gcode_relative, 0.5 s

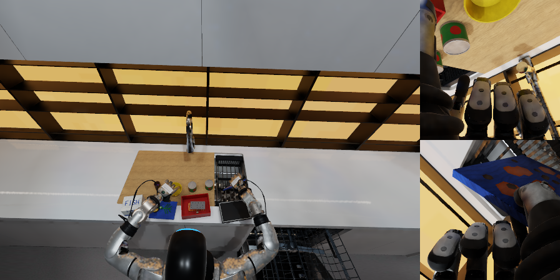R 422 -213 118, 37 -20 -91, -83 -52 -22, 7, tips -2 -86 138, -3 -109 140, 3 -82 91, 19 -84 92, 32 -91 85. L 350 136 137, 23 -14 -96, 83 -49 27, 65, tips -9 62 141, -9 144 141, 6 89 85, 19 95 84, 32 100 78. Camera -66 -42 963, 71 -1 -71, 1 -100 3

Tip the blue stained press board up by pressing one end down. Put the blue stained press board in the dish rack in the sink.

T1 G91 G1 X6.5 Y0.5 Z-47.3 A-0.4 B-0.2 C-0.1 S0.0
T2 G91 G1 X0.1 Y-0.7 Z-0.2 A0.1 B-0.3 C-0.1 S68.1
